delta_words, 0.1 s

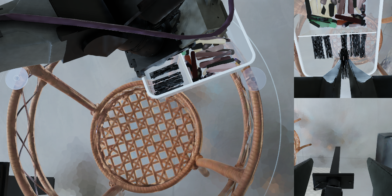R 416 378 253, 1 87 50, 100 -1 -1, 87. L -32 612 206, 43 89 13, 31 -1 -95, 10. Camera 700, -9 97 22, 100 9 0

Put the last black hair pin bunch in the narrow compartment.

R right 0 tipaway 0 L right 2 up 1 away 15 tipaway 2 ccw 2 close 10
